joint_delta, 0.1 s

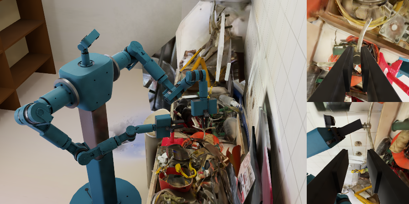R joints 119 -115 29 64 -53 -22 -24, 501 206 242, 71 71 1, 0 1 -100, 26. L joints -142 -88 119 -91 -35 111 2, 621 262 244, 26 -26 -93, -71 -70 0, 10. Torso joints 383. Base. Head 21 48. Camera 1147 -1066 1366, -46 69 -56, 83 55 0

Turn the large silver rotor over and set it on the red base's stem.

R500500500500500500500501 L478508498497423523597490 B500500500 E499500
